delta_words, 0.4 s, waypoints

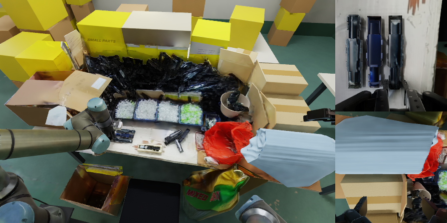R 514 434 324, 3 87 48, -99 -2 11, 88. L -332 843 489, -1 100 0, -10 0 -100, 23. Camera 864, 0 77 64, 100 0 0

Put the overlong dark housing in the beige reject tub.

L up 40 tipaway 0 open 19
